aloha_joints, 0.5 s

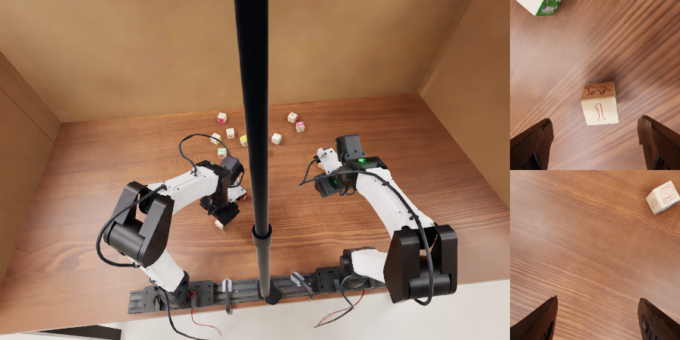R joints 1 67 45 -44 -8 -17, 266 -222 130, 40 15 -90, 33 -94 -1, 60. L joints -33 94 55 -52 -4 13, 226 120 61, 3 5 -100, -73 -68 -6, 64. Camera -166 21 901, 55 -3 -83, -10 -100 -3
[-0.574, 1.632, 0.960, -0.916, -0.075, 0.232, 0.68, 0.019, 1.176, 0.784, -0.760, -0.139, -0.292, 0.63]

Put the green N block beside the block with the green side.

[-0.538, 1.687, 0.851, -0.748, -0.017, 0.118, 0.69, 0.019, 1.176, 0.784, -0.760, -0.139, -0.292, 0.63]
